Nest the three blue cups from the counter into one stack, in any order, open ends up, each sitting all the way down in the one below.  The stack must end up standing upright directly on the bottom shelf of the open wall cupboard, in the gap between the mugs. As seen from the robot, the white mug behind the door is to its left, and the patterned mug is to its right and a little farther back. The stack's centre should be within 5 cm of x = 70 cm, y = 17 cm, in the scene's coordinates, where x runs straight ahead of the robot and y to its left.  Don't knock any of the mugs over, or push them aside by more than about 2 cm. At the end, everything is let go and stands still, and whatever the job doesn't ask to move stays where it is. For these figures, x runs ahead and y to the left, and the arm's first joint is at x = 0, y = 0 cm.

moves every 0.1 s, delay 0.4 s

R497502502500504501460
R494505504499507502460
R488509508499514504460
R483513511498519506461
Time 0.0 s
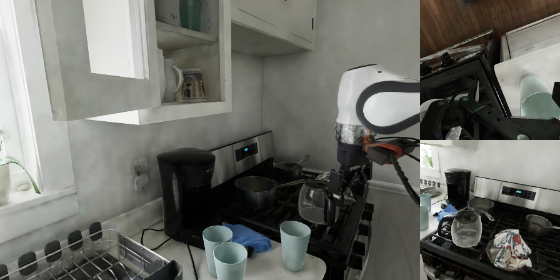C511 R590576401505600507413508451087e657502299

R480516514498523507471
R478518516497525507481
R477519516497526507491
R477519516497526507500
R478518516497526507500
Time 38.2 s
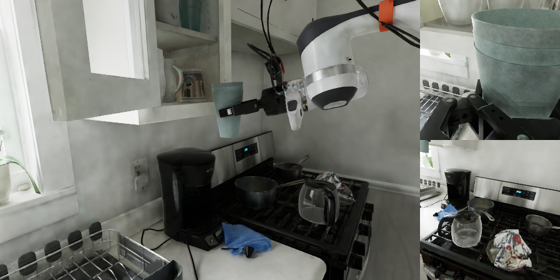C511 R506508427409522535535499594076e642488324

R503474503
R501488499
R500498497
R500501497499498498490
R499501497500498498490
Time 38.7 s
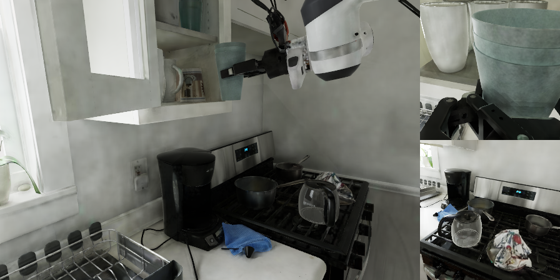C511 R508486431411519541541500591076e641489323

R499501497500498498490
R500501497
R500500497
R501499498
R501498498
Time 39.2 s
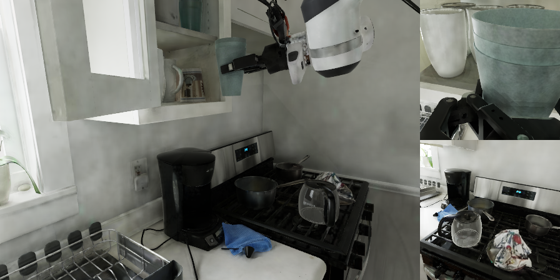C511 R508485431411520540541500591076e641489322

R501498498
R502499498
hold
hold
hold
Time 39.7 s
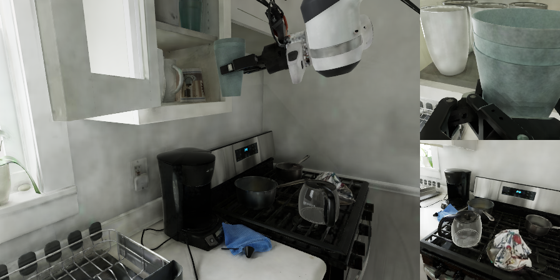C511 R508485431410521539540500592076e640489322

R501502500
R501502500
R501502500
R501502500
R501502500
R501502500
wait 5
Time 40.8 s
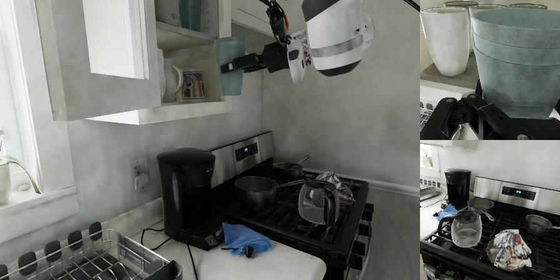C511 R508485431410521539540499592076e640489322

hold
R489500504
R479500509
R465499515500500501490
R453497521
R451495525501500503490
R447493529502501504490
R445492530502502504490
R447492528503502504490
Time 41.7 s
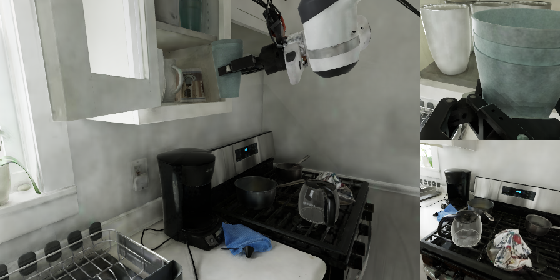C511 R504486431410522538539500592076e637488324

R449493525503502503490
R454495523503501503490
R460495521503501503490
R465495520503502502490
R472495516503502502490
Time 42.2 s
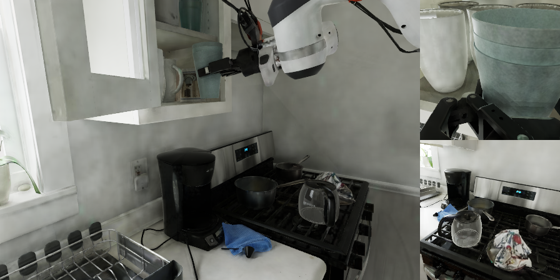C511 R489487438410521538539501592076e627486335

R478499513503502502490
R482502510503502502490
R485505508503502501490
R487505507503502501490
R488506506503502502490
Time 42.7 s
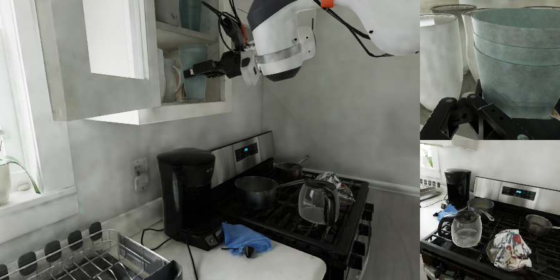C511 R480487442409520537539502592076e620487342

R489506506503502502490
R490506505503502502490
R491503505502502501490
R491503505
R491503506
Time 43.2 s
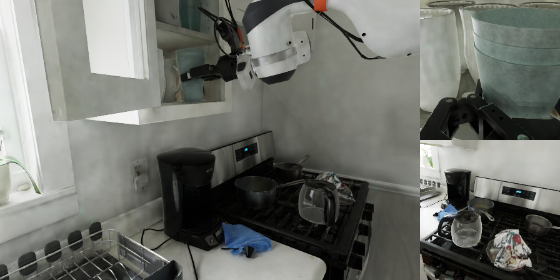C511 R479490443409519538539501592076e619487343

R491503506
R491503506
R491503505
R493503504
R496503503
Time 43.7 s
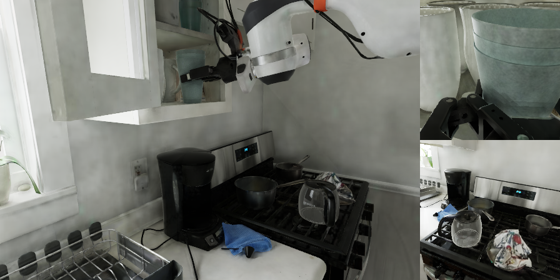C511 R479490443410519538539501592076e618487344

R498503502
R500503501
R501503500
R502503499
R502503499
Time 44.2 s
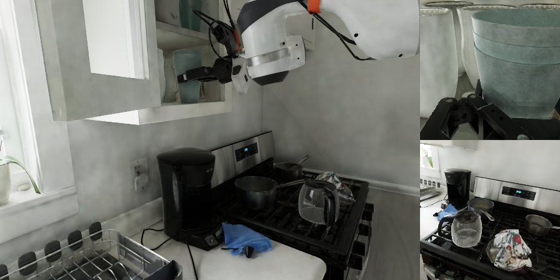C511 R476490444410517540540500592076e616487346

R502503499500500500514
R502503499500500500512
R502503499500500500512
R502502499500499499507
R503499498
R503497498
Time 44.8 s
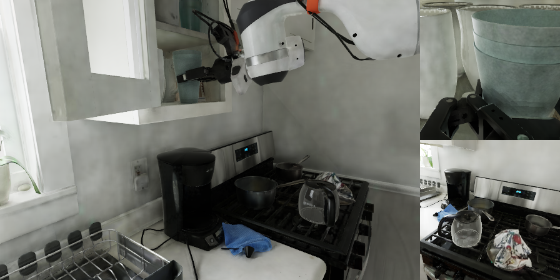C511 R476490445410517540540500591080e616487346

R503496498
R503496497
R503497497
R502498497
R501501498
R514500492
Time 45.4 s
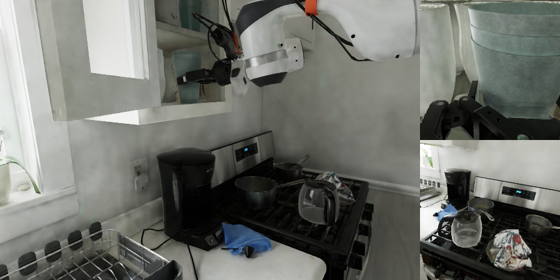C511 R476491445410517540540500591087e616487346

R527497487
R528496487
R535493483
R536494481
R536496482
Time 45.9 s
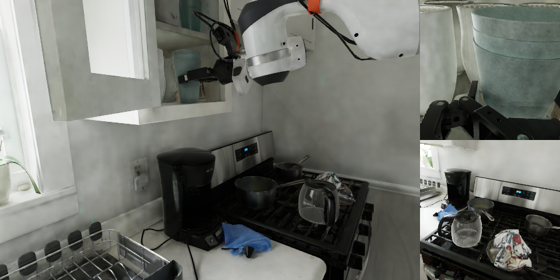C511 R478490444410518539540499592087e618487344

R533497483
R524499487
R520500489
R516500491
R513499493
